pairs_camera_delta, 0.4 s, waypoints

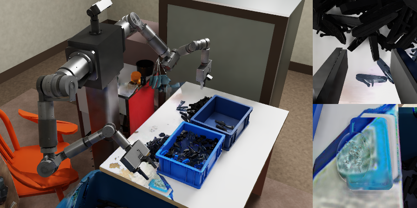R -29 341 1725, 67 74 10, -45 50 -74, 80. L 297 -114 2201, 1 83 56, -46 50 -73, 28. Camera 1332, 0 -83 -56

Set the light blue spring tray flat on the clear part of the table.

R: position x=+8 y=+53 z=+28 rotation rx=+0.2 ry=+0.0 rz=+0.1 grip=-1 | L: position x=+0 y=+0 z=+0 rotation rx=+0.1 ry=+0.0 rz=+0.0 grip=+1
